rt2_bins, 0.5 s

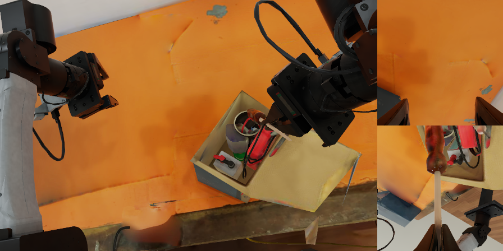R 285 -95 297, 9 56 -82, -82 -43 -38, 6. L 454 187 209, 24 -19 -95, 97 15 21, 59. Camera 151 -35 713, 35 13 -93, -17 -96 -20

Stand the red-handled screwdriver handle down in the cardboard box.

0 119 142 128 139 145 122 255 128 128 127 128 128 128 100
